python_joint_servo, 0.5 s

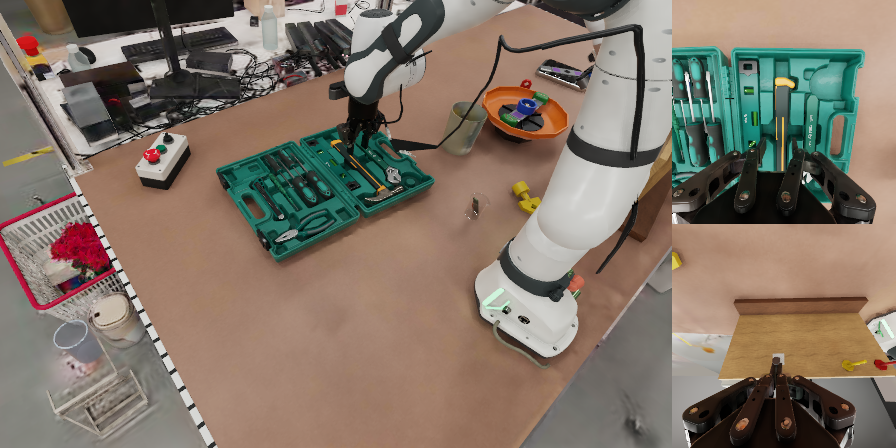R joints 26 14 36 -118 31 98 43, 76 -54 236, -74 -10 -66, 14 -99 0, 4. L joints 6 15 -7 -132 2 146 4, 525 524 91, 0 -2 -100, -8 -100 2, 45. Camera -51 1145 757, 46 -46 -76, -63 -77 8
right.servo_j([0.455, 0.248, 0.635, -2.054, 0.536, 1.711, 0.754])
right.gripper.move(0.004)
left.servo_j([0.096, 0.257, -0.115, -2.306, 0.039, 2.544, 0.066])
left.gripper.move(0.045)

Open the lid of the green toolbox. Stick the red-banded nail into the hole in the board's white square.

right.gripper.move(0.000)
left.servo_j([0.073, 0.276, -0.103, -2.303, 0.073, 2.559, 0.025])
